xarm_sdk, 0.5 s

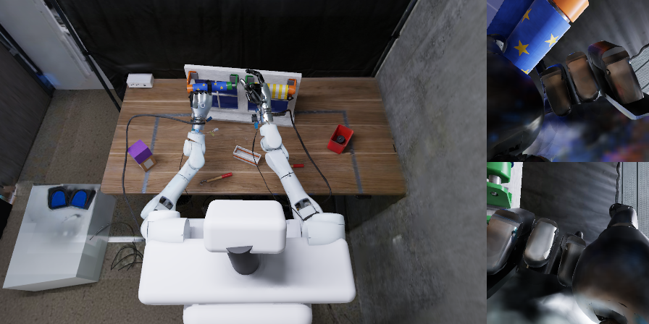R 675 18 411, 36 79 50, -93 32 17, 52, tips -28 -130 246, -26 -195 247, -5 -142 145, 20 -138 143, 37 -147 131. L 719 193 296, 96 12 -26, 26 2 96, 40, tips -45 142 232, -45 193 230, -20 155 132, 0 156 130, 15 166 116. Camera -180 -10 1308, 46 2 -89, 2 -100 -2
right.set_servo_cartesian([675.2, 17.8, 410.6, 18.4, 58.1, 86.8])
right.set_gripper_position(465)
right.move_thumb(-27.6, -130.5, 246.3)
right.move_index(-25.9, -194.8, 246.7)
right.move_middle(-5.0, -142.1, 144.8)
right.move_ring(20.4, -138.0, 143.3)
right.move_little(36.7, -147.4, 131.1)
left.set_servo_cartesian([718.9, 192.7, 296.1, 105.3, -0.9, 96.8])
left.set_gripper_position(359)
left.move_thumb(-44.9, 141.8, 231.9)
left.move_index(-45.0, 193.1, 230.1)
left.move_middle(-19.7, 154.6, 132.4)
left.move_ring(0.2, 155.6, 130.2)
left.move_little(14.8, 166.0, 116.0)

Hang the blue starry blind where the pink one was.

right.set_gripper_position(487)
right.move_thumb(-27.3, -131.3, 246.2)
right.move_index(-25.8, -194.6, 246.6)
right.move_ring(20.5, -137.9, 143.5)
left.set_servo_cartesian([721.8, 179.6, 295.7, 105.1, -1.0, 96.1])
left.set_gripper_position(138)
left.move_thumb(-44.9, 141.6, 231.9)
left.move_index(-45.2, 193.5, 230.2)
